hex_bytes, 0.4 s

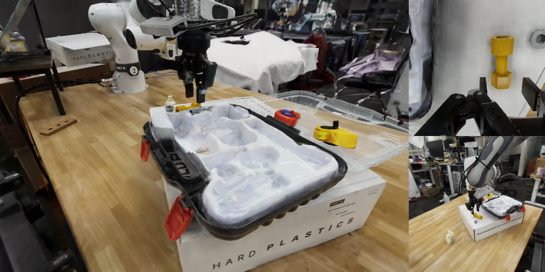R -25 174 512, -1 100 0, -61 0 79, 44. Camera 330, 0 50 87, 100 0 0

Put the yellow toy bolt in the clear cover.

8047FF8A98008008007BA
